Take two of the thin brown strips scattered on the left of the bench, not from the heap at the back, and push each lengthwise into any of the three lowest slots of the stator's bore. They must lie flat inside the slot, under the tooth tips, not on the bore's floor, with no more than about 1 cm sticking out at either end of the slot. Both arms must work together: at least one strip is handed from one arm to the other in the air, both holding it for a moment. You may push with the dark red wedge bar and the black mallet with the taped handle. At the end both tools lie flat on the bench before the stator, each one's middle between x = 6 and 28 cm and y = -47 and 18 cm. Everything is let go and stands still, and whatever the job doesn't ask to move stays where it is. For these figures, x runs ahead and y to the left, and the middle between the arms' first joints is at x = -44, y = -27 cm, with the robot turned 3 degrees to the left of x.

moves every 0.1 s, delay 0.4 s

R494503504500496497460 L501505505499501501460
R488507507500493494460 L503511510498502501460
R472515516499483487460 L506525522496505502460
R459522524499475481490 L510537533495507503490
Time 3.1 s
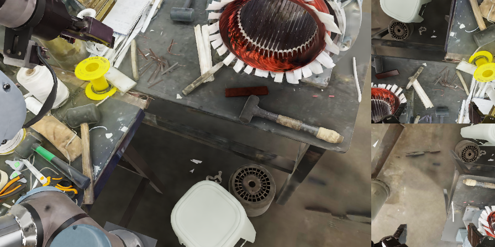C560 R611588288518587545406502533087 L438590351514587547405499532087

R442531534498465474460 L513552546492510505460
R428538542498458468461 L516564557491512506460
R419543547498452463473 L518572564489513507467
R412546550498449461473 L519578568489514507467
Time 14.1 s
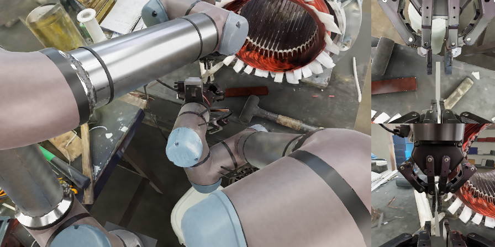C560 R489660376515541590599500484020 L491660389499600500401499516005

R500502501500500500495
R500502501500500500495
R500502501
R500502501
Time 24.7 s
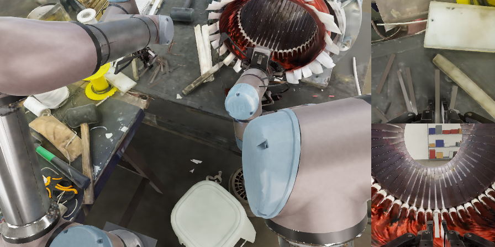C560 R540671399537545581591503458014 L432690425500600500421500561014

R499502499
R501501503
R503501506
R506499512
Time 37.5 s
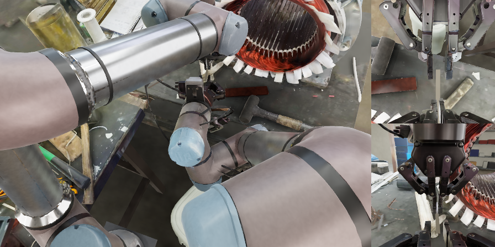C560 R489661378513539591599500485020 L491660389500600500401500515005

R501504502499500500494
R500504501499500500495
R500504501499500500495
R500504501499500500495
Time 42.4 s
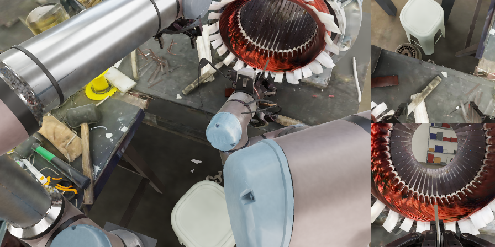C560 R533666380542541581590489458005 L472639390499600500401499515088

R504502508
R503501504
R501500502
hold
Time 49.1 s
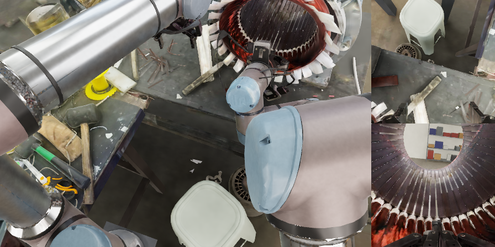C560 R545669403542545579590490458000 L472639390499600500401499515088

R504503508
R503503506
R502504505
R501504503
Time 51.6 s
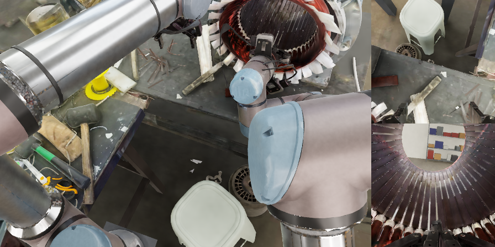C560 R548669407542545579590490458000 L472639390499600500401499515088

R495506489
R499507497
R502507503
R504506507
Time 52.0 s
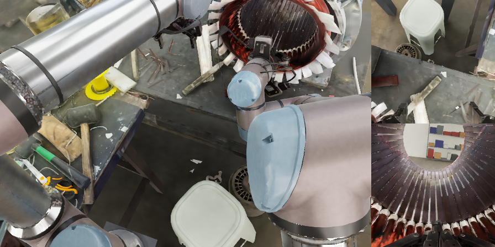C560 R545668403542546579590489459000 L472639390499600500401499515088

R505502511
R506499512
R505499512
R505499511
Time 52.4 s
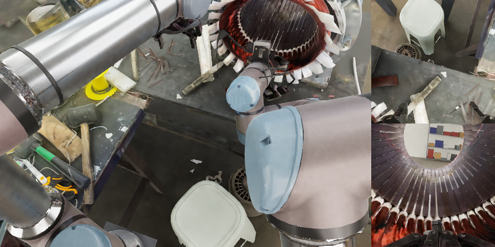C560 R545670402542545579590489458000 L472639390499600500401499515088

R504498511
R504499509
R503500507
R502500505
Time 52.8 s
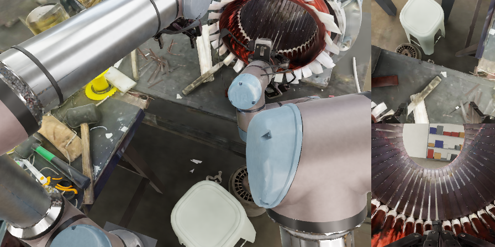C560 R547670405542545579590489458000 L472639390499600500401499515088

R501501503
R501502501
hold
R501502500
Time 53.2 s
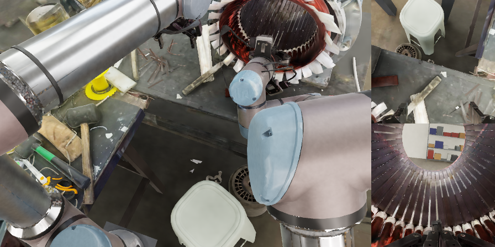C560 R547669407542545579590490458000 L472639390499600500401499515088

R501502500
hold
R501502500
R501502500
R500502500
R500502500
R500502500
R500502500
R500498499
R499493499
R498491496
R496490493
R489485484501501500540
R483481476501500500540
R475477465501500500540
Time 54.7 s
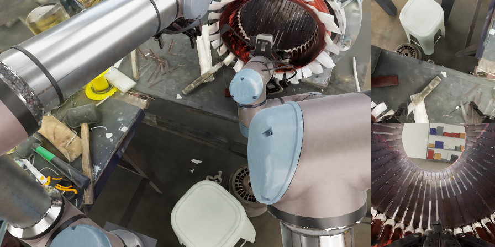C560 R547669407542545579590489458000 L472639390499600500401499515088

R469473458501500500540
R467468452501500502540
R467465448502500504540
R470462448502500507540
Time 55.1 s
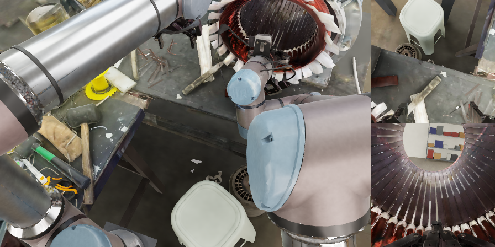C560 R545666403542545579590489458015 L472639390499600500401499515088

R474460448502501509540
R479464456502501509534
R484469464502501508520
R489478475502500506508
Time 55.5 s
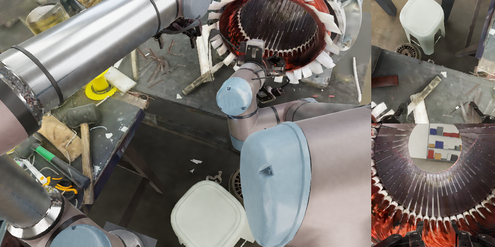C560 R538660394541545579590491458047 L472639390499600500401499515088

R493486484501500504507
R496491491
R498495495
R498496498
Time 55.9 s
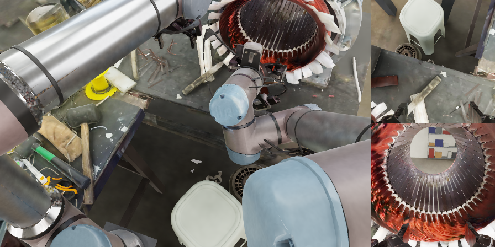C560 R532652382538547579590498457087 L472639390499600500401499515088

R499497499
R499497499
R499497499
R499497499
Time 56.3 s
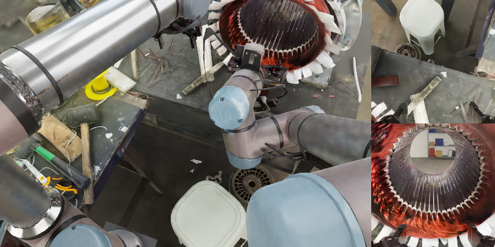C560 R532650380537548580591500458088 L472639390499600500401499515088

R499497499
R499497499
R499498500
hold
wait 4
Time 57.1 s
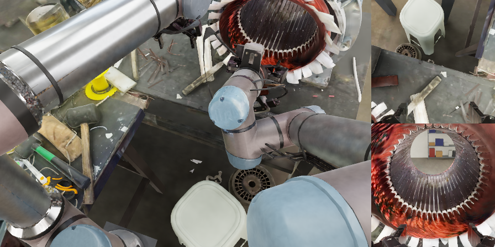C560 R531649380537548580591500458088 L472639390499600500401499515088

hold
hold
hold
hold
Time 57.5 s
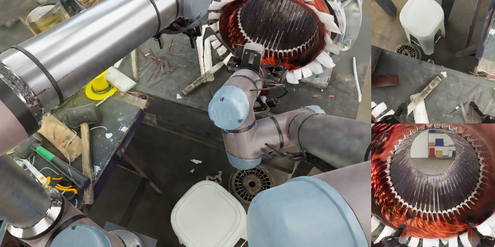C560 R531649380537548580591500458088 L472639390499600500401499515088

hold
hold
hold
hold
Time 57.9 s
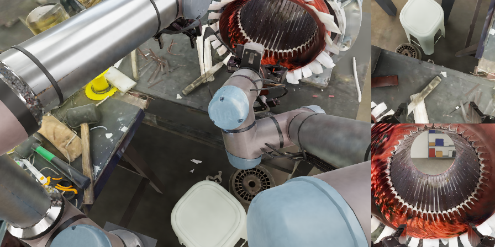C560 R531649380537547580591500458088 L472639390499600500401499515088

hold
hold
hold
hold
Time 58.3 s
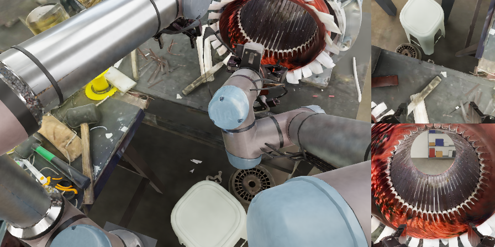C560 R531649380537547580591500458088 L472639390499600500401499515088

done
